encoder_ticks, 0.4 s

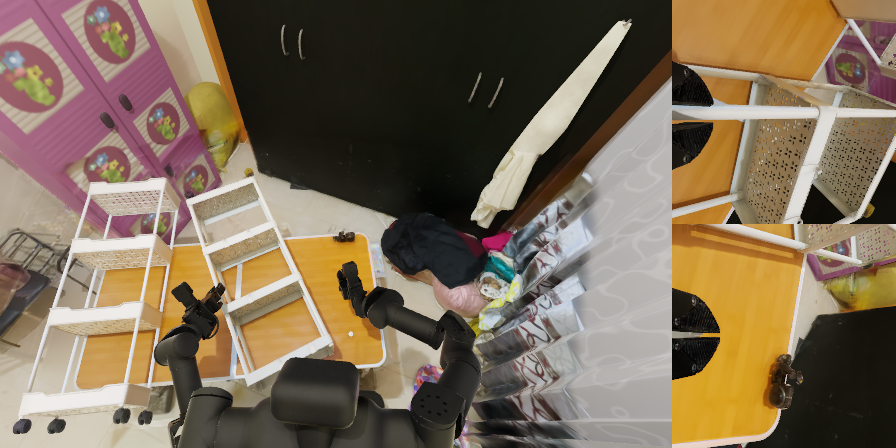R joints -50 -35 85 -88 -77 11 -36, 550 -59 134, 71 26 -65, 34 -94 -1, 3. L joints 7 15 29 -112 60 59 23, 463 414 187, 74 5 -67, 42 -82 39, 14. Camera 26 -34 1446, 50 0 -87, 1 -100 0
1479,1650,3011,1045,1166,2175,1636,3,2125,2216,2377,776,2732,2714,2314,14

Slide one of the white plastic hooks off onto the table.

1502,1666,3020,1133,1187,2140,1686,0,2125,2216,2377,776,2732,2714,2314,0
